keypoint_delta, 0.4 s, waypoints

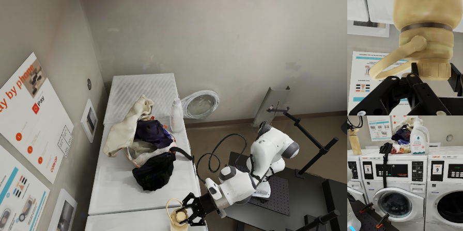R 30 890 246, -86 44 -27, 31 2 -95, 42. Camera 1170, 0 72 69, 100 0 0

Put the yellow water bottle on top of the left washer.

R495506508512500464487498539
